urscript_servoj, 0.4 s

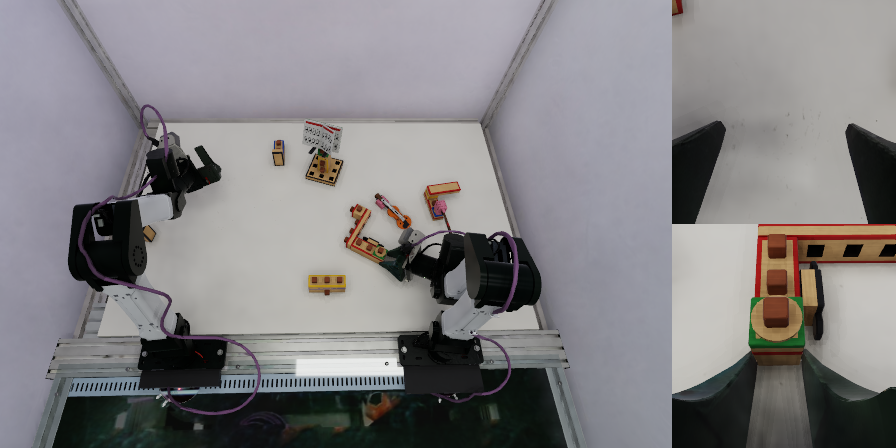R joints -8 94 5 54 -63 -32, 238 -195 22, 49 83 -27, 86 -50 1, 31. L joints 5 105 53 24 7 -18, 486 315 81, 89 -4 -46, 13 -93 34, 87. Camera -154 -36 928, 48 -3 -88, -2 -100 2
servoj([-0.1314, 1.6451, 0.0823, 0.9441, -1.0939, -0.5634]) # right
rq_move(164) # right
servoj([0.0859, 1.8333, 0.9250, 0.4218, 0.1197, -0.3228]) # left
rq_move(2) # left

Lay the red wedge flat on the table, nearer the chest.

rq_move(255) # right
servoj([0.1317, 1.9755, 1.0346, 0.5976, -0.0292, -0.1430]) # left
rq_move(1) # left
